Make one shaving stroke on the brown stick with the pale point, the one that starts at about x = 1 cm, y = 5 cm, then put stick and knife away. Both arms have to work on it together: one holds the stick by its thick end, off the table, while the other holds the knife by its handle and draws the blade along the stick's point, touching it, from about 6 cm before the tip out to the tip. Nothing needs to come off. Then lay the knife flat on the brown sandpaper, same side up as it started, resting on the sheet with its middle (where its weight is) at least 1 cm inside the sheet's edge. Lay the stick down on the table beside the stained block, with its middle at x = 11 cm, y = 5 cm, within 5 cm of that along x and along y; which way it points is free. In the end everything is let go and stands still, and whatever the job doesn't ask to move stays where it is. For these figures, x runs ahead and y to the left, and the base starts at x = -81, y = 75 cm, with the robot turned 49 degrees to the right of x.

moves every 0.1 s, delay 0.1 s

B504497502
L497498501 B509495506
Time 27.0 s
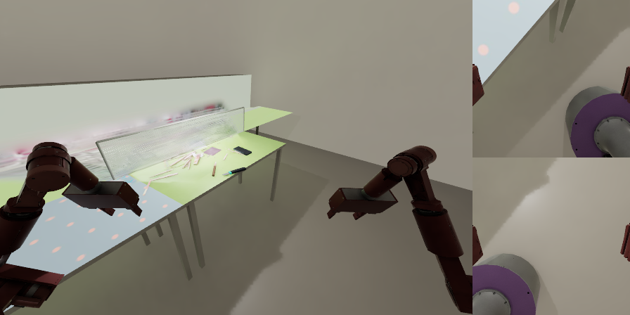C530 R602629356500595530600502496092e645624290 L401616350504595531600498495092e352615297 E500530

L497498501 B513493508
L498499501 B516491510
B517490511
B518489511
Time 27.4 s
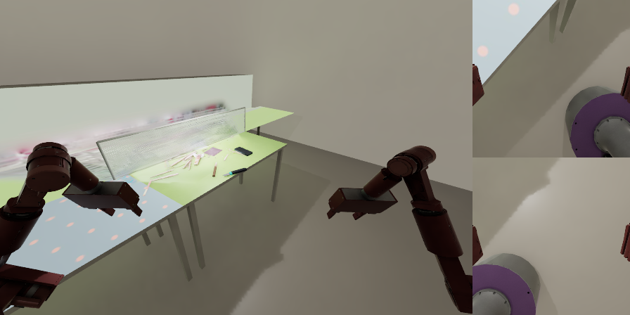C530 R602629356500595530600502496092e645624289 L401616350504595530600498495092e352615297 E500530

B518489512
B518489512
B518489512
B518490512
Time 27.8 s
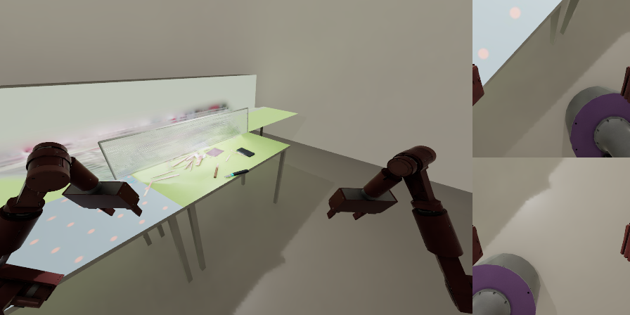C530 R602629356500595530600502496092e645624289 L401616350504595531600498495092e352615297 E500530

B517490511
B517490511
B517490511
B518489512
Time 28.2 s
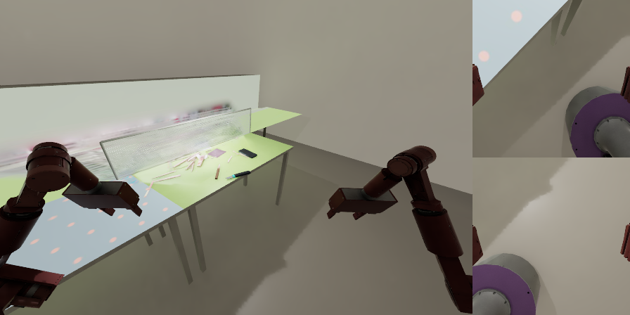C530 R602629356500595530600502496092e645624289 L401616350504595531600498495092e352615297 E500530

B518489512
B518489512
B518489512
B518490512
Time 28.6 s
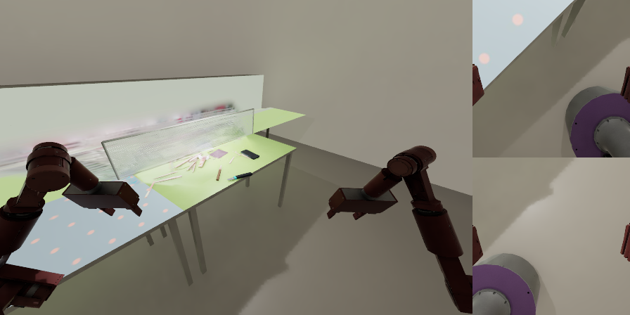C530 R602629356500595530600502496092e645624289 L401616350504595531600498495092e352615297 E500530

B518490512
B518490512
B517489512
B517489512
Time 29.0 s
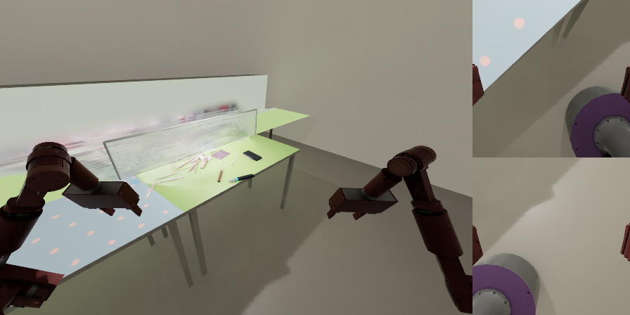C530 R602629356500595530600502496092e645624289 L401616350504595531600498495092e352615297 E500530

B517489511
B517489511
B518490511
B518490512
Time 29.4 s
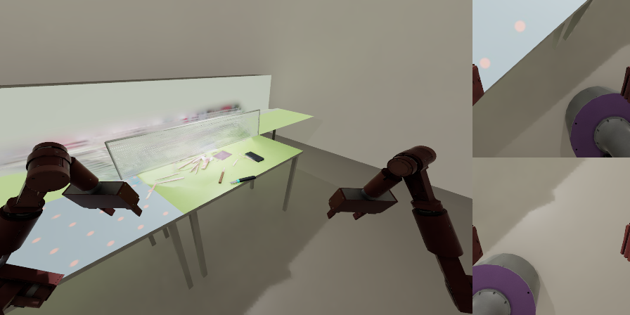C530 R602629356500595530600502496092e645624289 L401616350504595531600498495092e352615297 E500530

B518490512
B518489512
B518489512
B517489512
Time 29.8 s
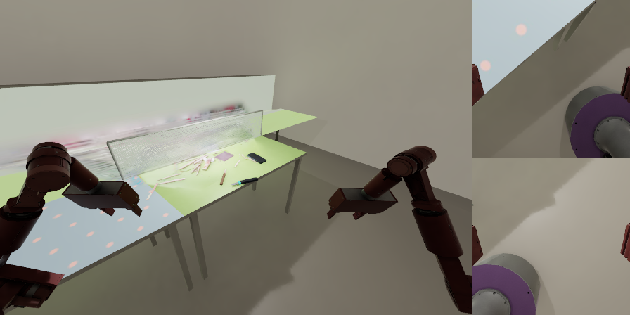C530 R602629356500595530600502496092e645624289 L401616350504595531600498495092e352615297 E500530

B517489512
B517489512
B517489511
B518489511
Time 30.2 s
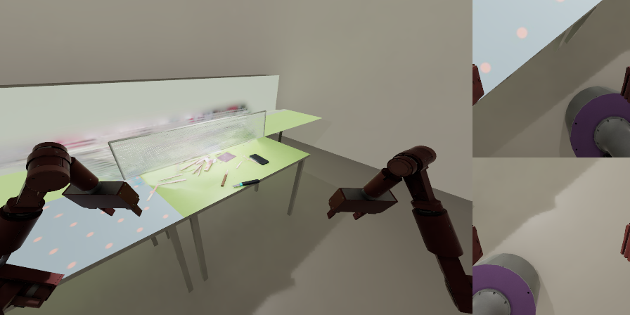C530 R602629356500595530600502496092e645624289 L401616350504595531600498495092e352615297 E500530

B518490512
B518490512
B518490512
B518489512
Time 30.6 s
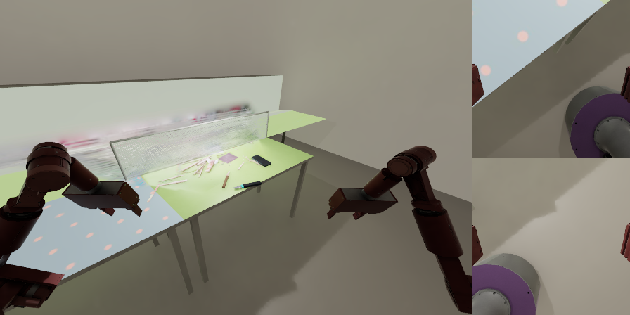C530 R602629356500595530600502496092e645624289 L401616350504595531600498495092e352615297 E500530

B517489511
B517489511
B517489511
B517489512
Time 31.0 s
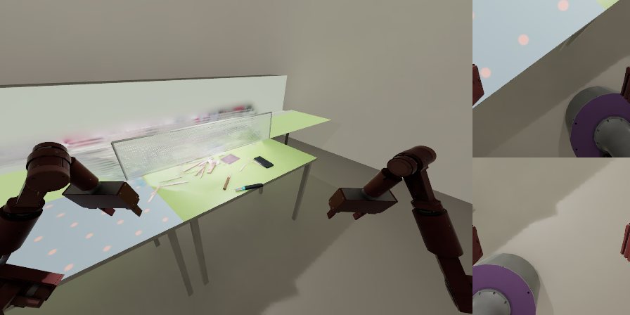C530 R602629356500595530600502496092e645624289 L401616350504595531600498495092e352615297 E500530

B518489512
B518489512
B518490512
B518490512
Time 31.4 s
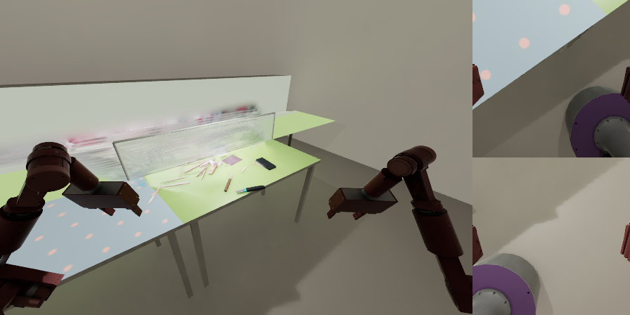C530 R602629356500595530600502496092e645624289 L401616350504595531600498495092e352615297 E500530

B517490512
B517489512
B517489511
B517489511
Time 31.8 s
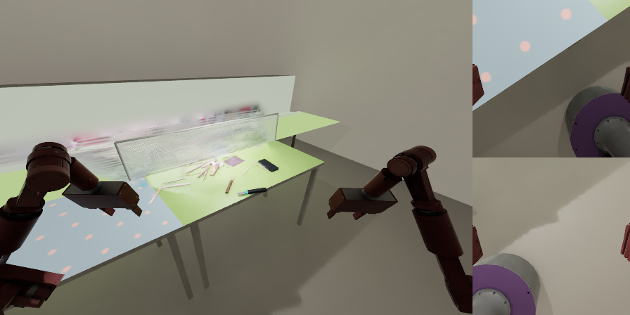C530 R602629356500595530600502496092e645624289 L401616350504595531600498495092e352615297 E500530

B518489511
B518489512
B518489512
B518489512
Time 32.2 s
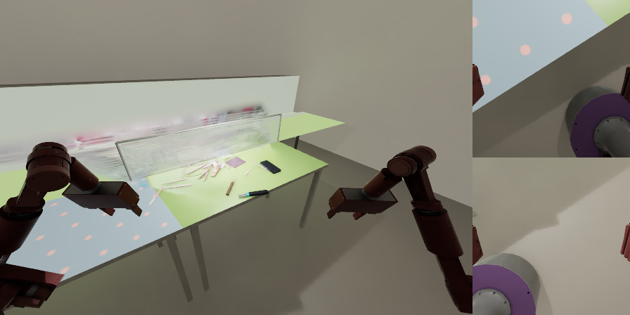C530 R602629356500595530600502496092e645624289 L401616350504595531600498495092e352615297 E500530

B517489512
B517489512
B517489512
B517490512
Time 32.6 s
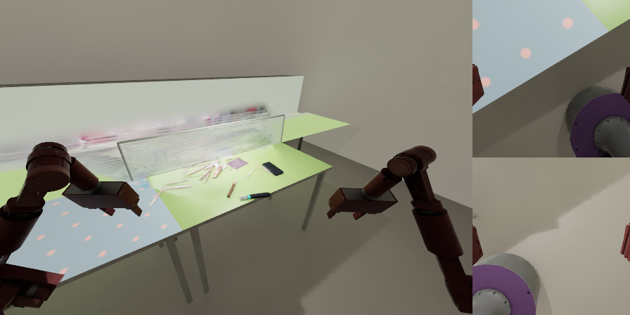C530 R602629356500595530600502496092e645624289 L401616350504595531600498495092e352615297 E500530

B517490512
B517490511
B517489511
B518489511
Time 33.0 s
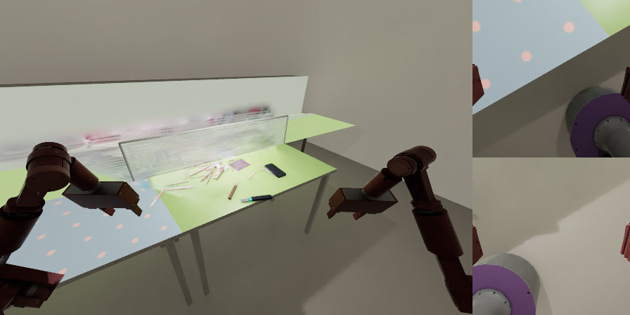C530 R602629356500595530600502496092e645624289 L401616350504595531600498495092e352615297 E500530

B518489512
B518489512
B518489512
B517489512
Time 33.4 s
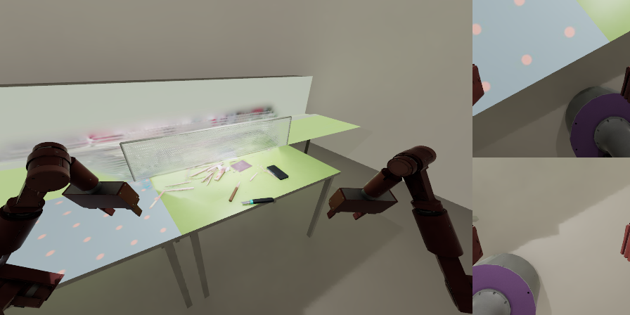C530 R602629356500595530600502496092e645624289 L401616350504595531600498495092e352615297 E500530

B517489512
B517489512
B517489512
B517489511
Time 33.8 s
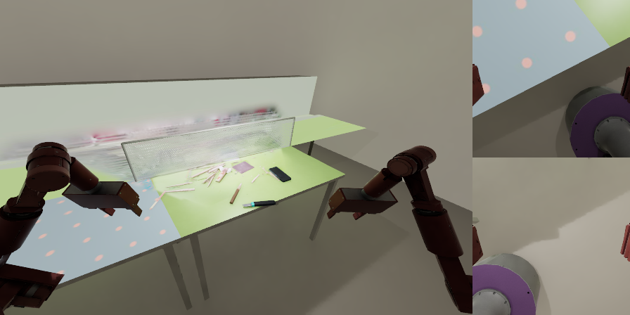C530 R602629356500595530600502496092e645624289 L401616350504595531600498495092e352615297 E500530

B517489511
B517489512
B517489512
B518489512
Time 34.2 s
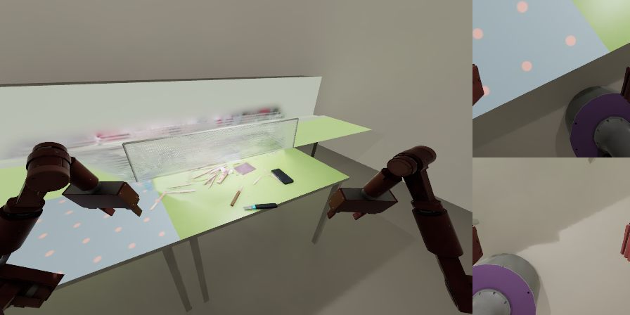C530 R602629356500595530600502496092e645624289 L401616350504595531600498495092e352615297 E500530

B518489512
B518490511
B517490512
B517489512
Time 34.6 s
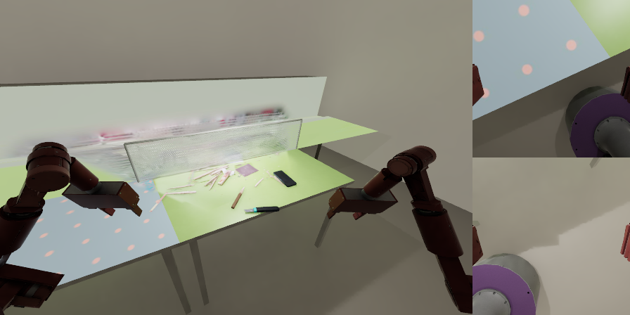C530 R602629356500595530600502496092e645624289 L401616350504595531600498495092e352615297 E500530

B517489512
B517489512
B517489511
B517489511
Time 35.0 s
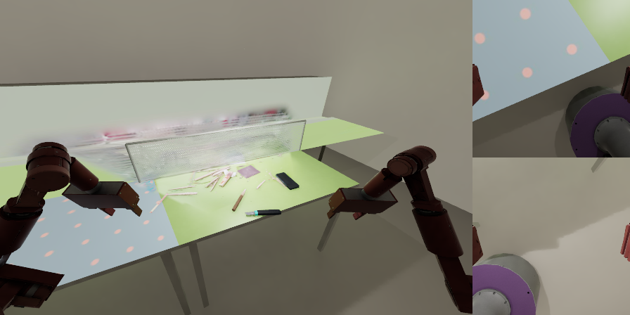C530 R602629356500595530600502496092e645624289 L401616350504595531600498495092e352615297 E500530

B517489511
B517489512
B517489512
B517489512
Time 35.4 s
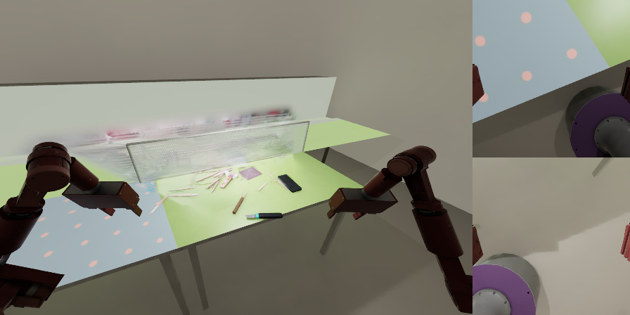C530 R602629356500595530600502496092e645624289 L401616350504595531600498495092e352615297 E500530

B517489512
B517489512
B518489512
B518489512
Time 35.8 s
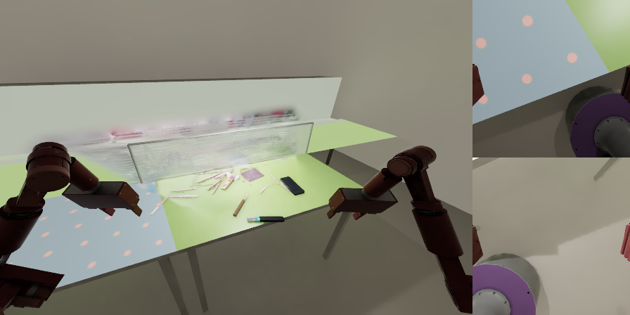C530 R602629356500595530600502496092e645624289 L401616350504595531600498495092e352615297 E500530

B518489511
B517489511
B517489512
B517489512
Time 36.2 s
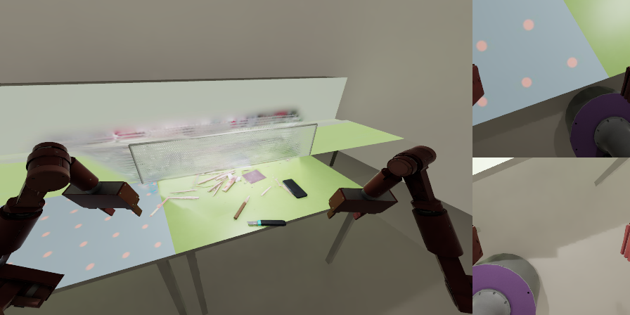C530 R602629356500595530600502496092e645624289 L401616350504595531600498495092e352615297 E500530

B517489512
B517489512
B517489511
B517489511
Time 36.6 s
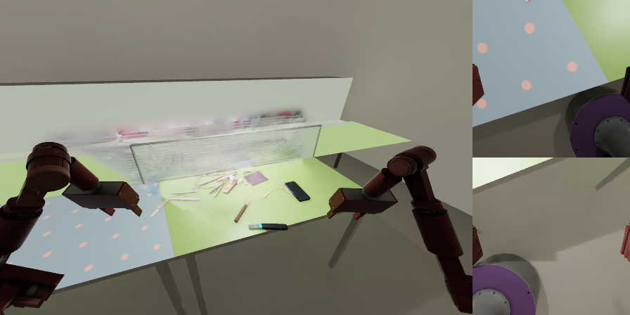C530 R602629356500595530600502496092e645624289 L401616350504595531600498495092e352615297 E500530

B517489512
B517489512
B517489512
B517490512
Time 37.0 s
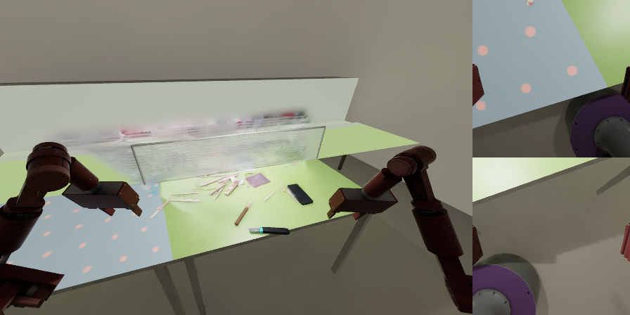C530 R602629356500595530600502496092e645624289 L401616350504595531600498495092e352615297 E500530

B517490511
B517490511
B517489512
B517489512
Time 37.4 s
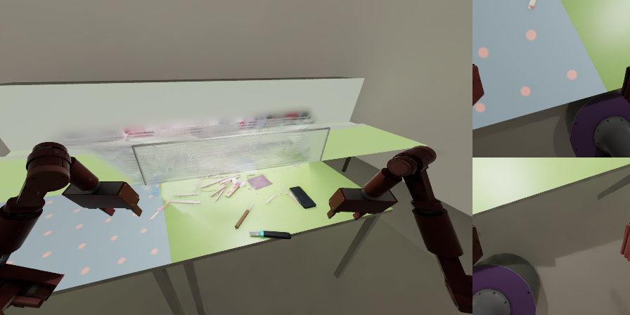C530 R602629356500595530600502496092e645624289 L401616350504595531600498495092e352615297 E500530

B518489512
B518490512
B518490512
B518490511
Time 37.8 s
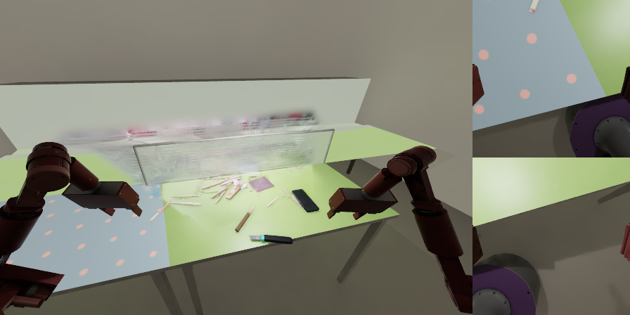C530 R602629356500595530600502496092e645624289 L401616350504595531600498495092e352615297 E500530

B518490511
B518490511
B518491512
B518491512
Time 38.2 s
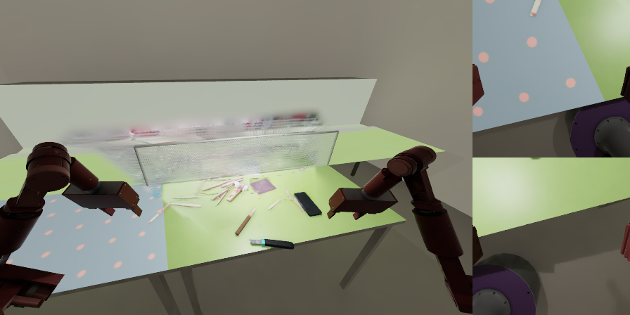C530 R602629356500595530600502496092e645624289 L401616350504595531600498495092e352615297 E500530

B518491512
B518491512
B518490512
B518490512
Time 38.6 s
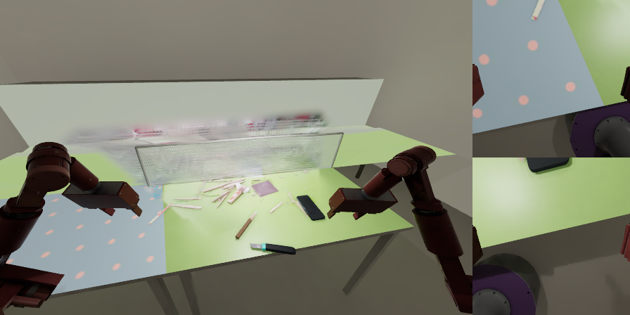C530 R602629356500595530600502496092e645624289 L401616350504595531600498495092e352615297 E500530

B518490512
B518491511
B518491511
B518491512
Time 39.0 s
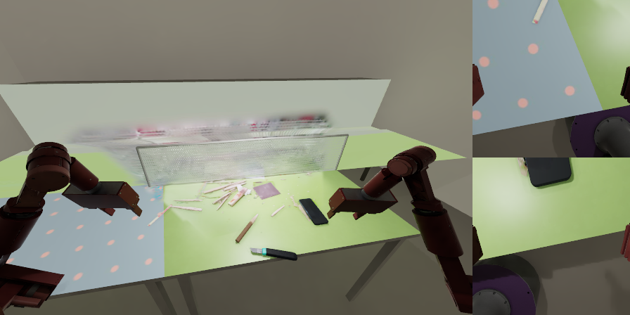C530 R602629356500595530600502496092e645624289 L401616350504595531600498495092e352615297 E500530

B518491512
B518490512
B518490512
B518490511
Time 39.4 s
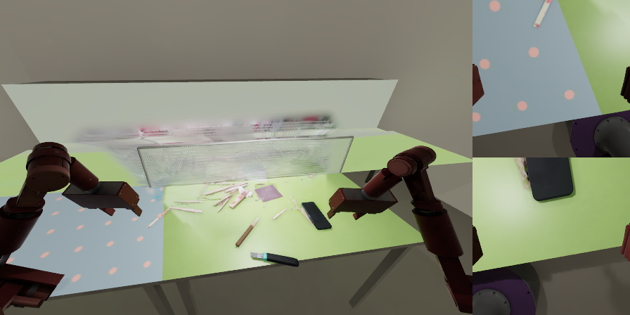C530 R602629356500595530600502496092e645624289 L401616350504595531600498495092e352615297 E500530

B518491512
B518491511
B518491512
B518491512
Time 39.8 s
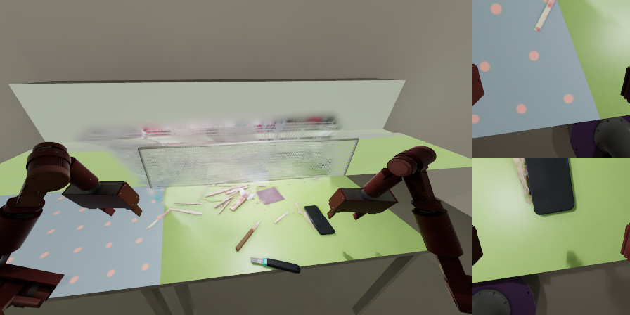C530 R602629356500595530600502496092e645624289 L401616350504595531600498495092e352615297 E500530

B518490512
B518490512
B518490511
B518490511
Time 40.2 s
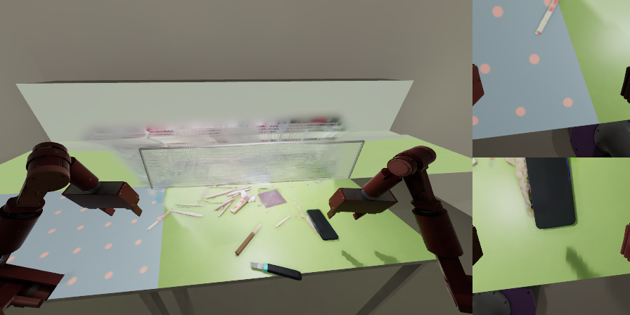C530 R602629356500595530600502496092e645624289 L401616350504595531600498495092e352615297 E500530

B518491512
B518491512
B518491512
B518490512
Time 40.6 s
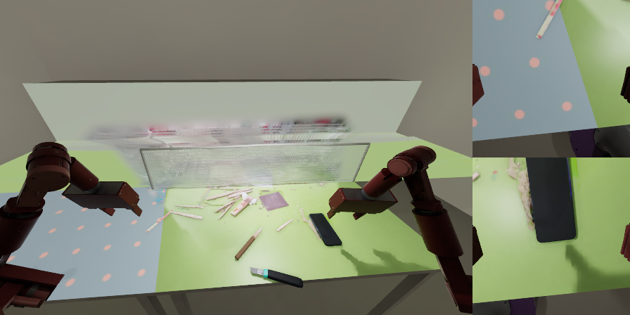C530 R602629356500595530600502496092e645624289 L401616350504595531600498495092e352615297 E500530

B518490512
B518490511
B518490511
B518491512
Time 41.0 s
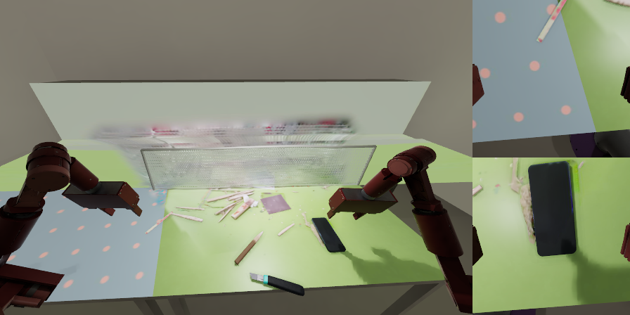C530 R602629356500595530600502496092e645624289 L401616350504595531600498495092e352615297 E500530

B518491512
B514493509
B509495505
B505497503
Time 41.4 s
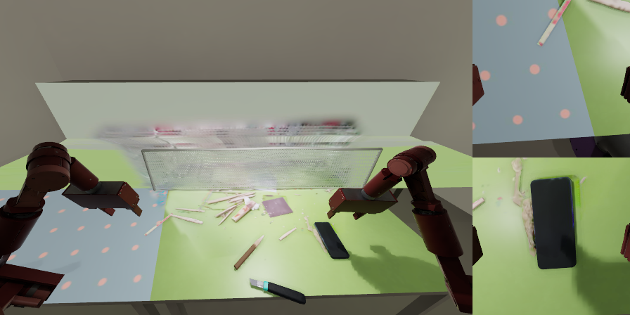C530 R602629356500595530600502496092e645624289 L401616350504595531600498495092e352615297 E500530

hold
hold
hold
hold
R494501496500497500473 L511502499500502500468
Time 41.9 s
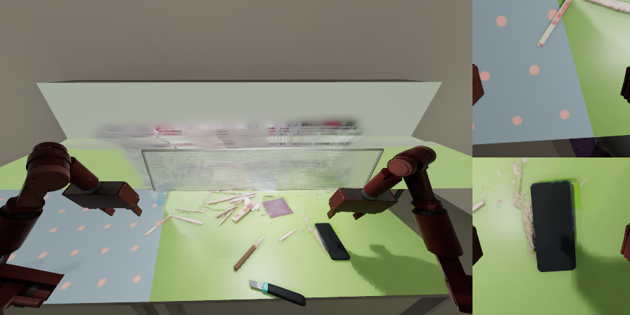C530 R602629356500595530600502496092e645624289 L401616350504595531600498495092e353615297 E500530

R488501491501493500473 L522504498501504500468
R480502486501489501489 L538507497501507500487e502492507
R474503482501486501500e506499495 L549509496501509499500e504489511
R467504477501482501500e507498496 L555510496502511500500
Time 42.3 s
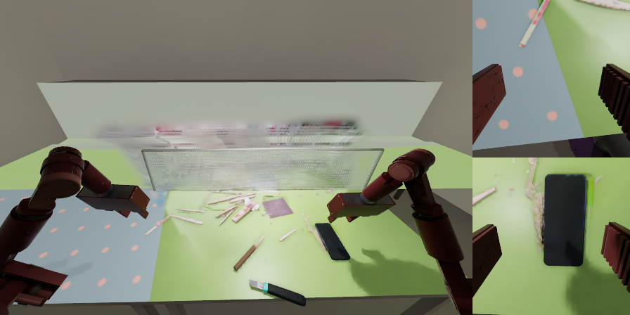C530 R596630351495595531600502508066e645625288 L413618349506595531599498488062e356614300 E500530

R463504474501480500500 L559511495502511500500
R461504473502479501500 L562511494501512499500
R460504473502479501500 L562511494501512499500e528497518
R460504473501479501500e498500503 L562511495502512500500e529495518
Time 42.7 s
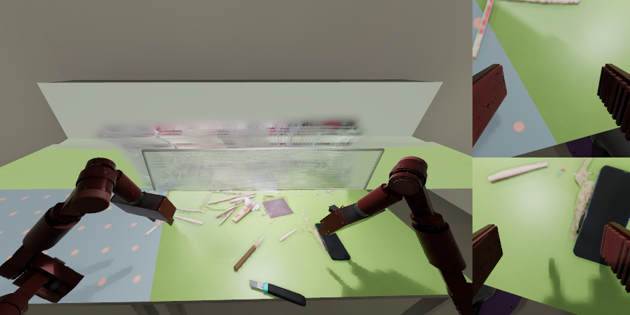C530 R581631341485594530593503536065e645626287 L437623346512594532596497472061e366614306 E500530

R460504473501478501500e499498505 L561511495502511500500
R461504473502478501500 L562511494502511499500
R460504472502479501500 L562511494501512499500
R460504472502479501500 L561511494501512500500
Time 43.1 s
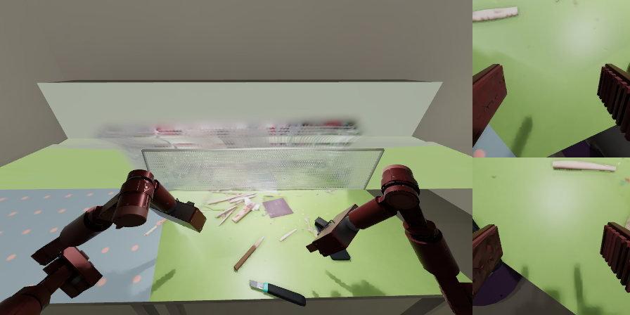C530 R564633330475593527577503564065e642627289 L463628344518593532590497457061e380614312 E500530

R460504472502479501500 L562510494502511500500
R460503472501479501500 L562510494502511500500e543503506
R460503473501479501500 L562511494502512499500e543503503
R466503477502482501500 L557510494501511499500
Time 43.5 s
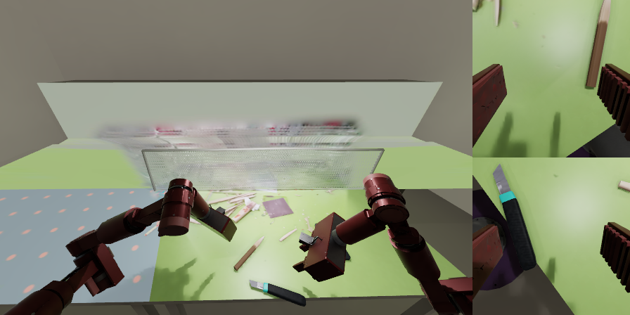C530 R547634318466592519553502585065e634630292 L489632342524592531581499442061e396613316 E500530

R472503481501485501500 L551509495501509500500
R480502486501489500500 L539507496501507500500
R484501489501492500500 L528505497501505500500
R491501494500496500500 L514502498
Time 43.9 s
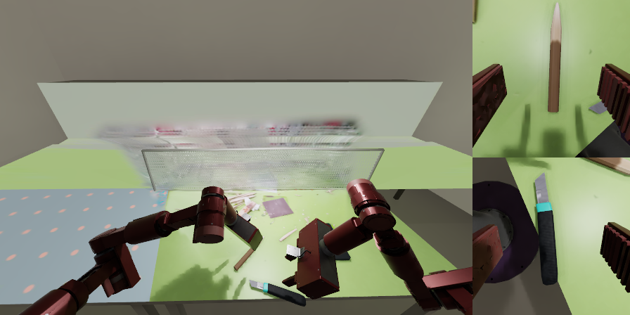C530 R536635311462592514535500594065e627631296 L508635339528592529574499432061e409613317 E500530

R498500498 L503501500
hold
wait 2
R502511499500499499500 L496510496497501502500
R504521499499499497500 L492520492494501505500
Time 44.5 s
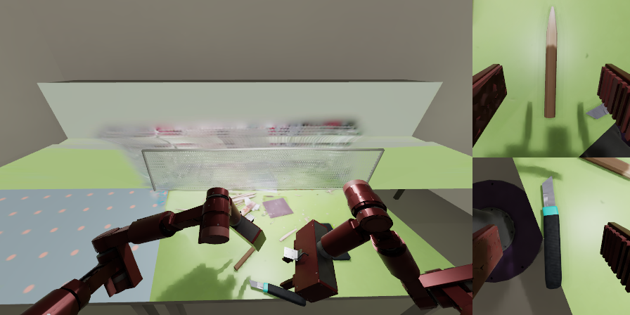C530 R535636310462592513533500594065e626632295 L510636339528592528573499431061e411613317 E500530

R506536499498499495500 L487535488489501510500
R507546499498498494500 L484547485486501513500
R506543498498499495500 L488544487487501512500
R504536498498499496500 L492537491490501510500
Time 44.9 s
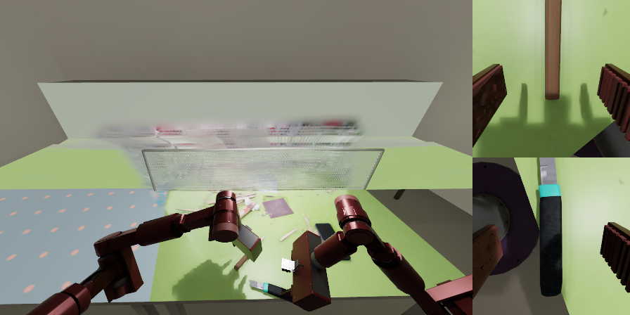C530 R537651309468594510530500595065e631635289 L504651335514598513572499430061e412615315 E500530

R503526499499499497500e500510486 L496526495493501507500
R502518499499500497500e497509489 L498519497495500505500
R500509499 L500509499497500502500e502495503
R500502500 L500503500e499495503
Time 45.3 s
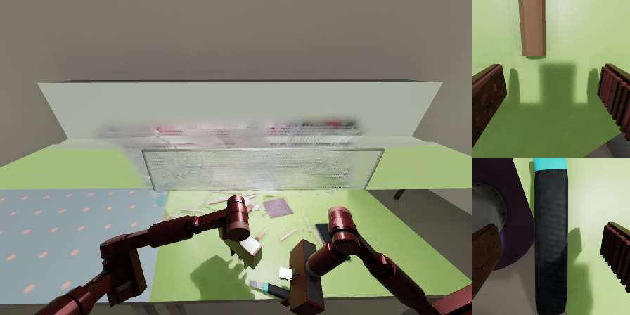C530 R538661309472596509530500595065e632638284 L503662332505600503571499430061e415616314 E500530

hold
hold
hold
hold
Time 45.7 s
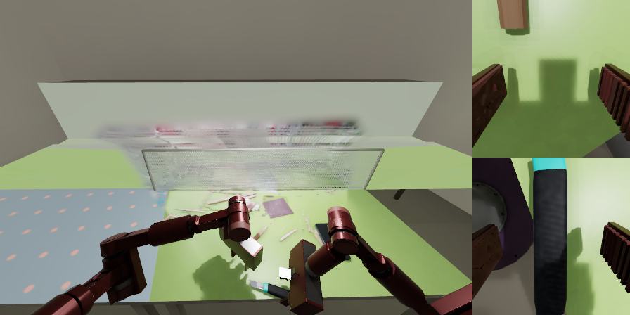C530 R538661309472596509530500595065e632638284 L503662332505600502571498429061e415615315 E500530

L505494508
L509489517
L513493525
L516501529
L512506522
